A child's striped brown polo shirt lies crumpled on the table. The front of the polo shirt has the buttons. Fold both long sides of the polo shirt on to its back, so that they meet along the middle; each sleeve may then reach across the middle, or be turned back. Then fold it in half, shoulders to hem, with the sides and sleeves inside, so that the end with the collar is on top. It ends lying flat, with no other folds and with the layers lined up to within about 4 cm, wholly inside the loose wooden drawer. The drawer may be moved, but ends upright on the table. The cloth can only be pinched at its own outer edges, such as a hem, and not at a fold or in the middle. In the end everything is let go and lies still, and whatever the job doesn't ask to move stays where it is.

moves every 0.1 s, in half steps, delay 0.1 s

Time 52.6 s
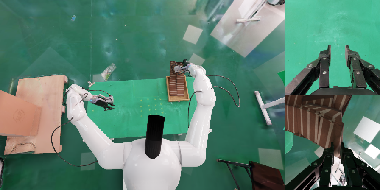C570 R599790435504578562472441576012e595696316 L443816334545589495512489401027e409708294

R510564466492516500490 Le492498494
R509566450492514496490 Le492498494
R503562440492512496490 Le492498494
R514548431494510492490 Le492498494
R518538427498508492490 Le492498494
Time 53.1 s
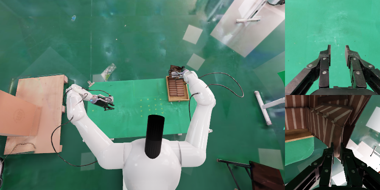C570 R600806422513582556484446583012e595696316 L443816334545589495512489401027e409708294

R512544431500500492490 Le492498494
R515552437500500494490 Le492498494
R513560437e539534482 Le492498494
R514568435498500500490e543548478 Le492498494
R520568431494504502490 Le492498494
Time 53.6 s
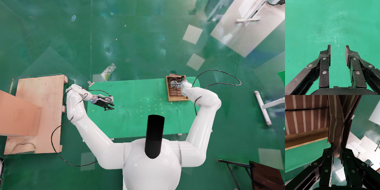C570 R602818406518581556486446583012e601696314 L443816334545589495512489401027e409708294

R520566429490504501490 Le492498494
R516566433492506504490 Le492498494
R516570435492508504490 Le492498494
R515568439494510502490 Le492498494
R511562445498514500490e503556488 Le492498494
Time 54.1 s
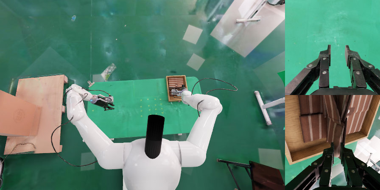C570 R606835389518585549493451587012e606705310 L443816334545589495512489401027e409708294

R506548456498512496490 Le492498494
R506536464496510496490 Le492498494
R497516484 Le492498494
R498506496 Le492498494
Le492498494
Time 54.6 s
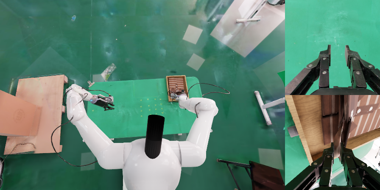C570 R608844381524585546500452588012e605713309 L443816334545589495512489401027e409708294

Le492498494
Le492498494
Le492498494
Le492498494
Le492498494
Le492498494
R500500500500500500516 Le492498494
R500500500500500500516 Le492498494
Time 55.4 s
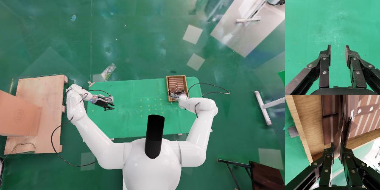C570 R608844381524585546500452588013e605714310 L443816334545589495512489401027e409708294

R500500500500500500512 Le492498494
Le492498494
Le492498494
Le492498494
Le492498494
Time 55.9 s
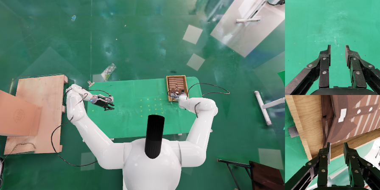C570 R608844381524585546500452588026e605712310 L443816334545589495512489401027e409708294

R495460482490502501500 Le492498494
R490420461478504505500 Le492498494
R511404452476508505500 Le492498494
R533416438476510505500 Le492498494
R544428422476510503500e539438474 Le492498494
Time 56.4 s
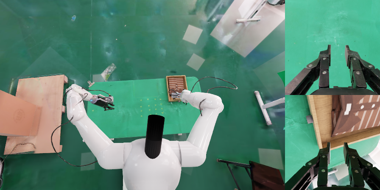C570 R607831371523592531502468595026e607698310 L443816334545589495512489401027e409708294

R544430420478512501500e538450470 Le492498494
R542432418478510501500 Le492498494
R540432420478508503500 Le492498494
R524458455488508501500 Le492498494
R508484492 Le492498494
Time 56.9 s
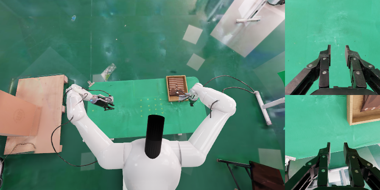C570 R618815350523597510509488599026e614685304 L443816334545589495512489401027e409708294

Le492498494
Le492498494
Le492498494
Le492498494
Le492498494
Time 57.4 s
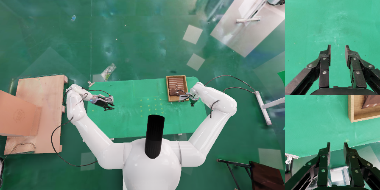C570 R618814349523597509510488599026e615684304 L443816334545589495512489401027e409708294

Le492498494
Le492498494
Le492498494
Le492498494
Le492498494
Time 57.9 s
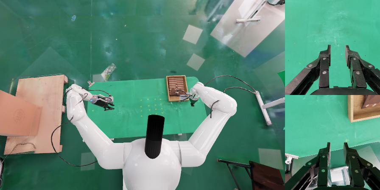C570 R618814350523597509510488599026e615684304 L443816334545589495512489401027e409708294

Le492498494
Le492498494
Le492498494
Le492498494
Le492498494
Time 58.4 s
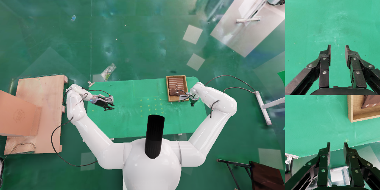C570 R618814350523597509510488599026e615684304 L443816334545589495512489401027e409708294

Le492498494
Le492498494
done
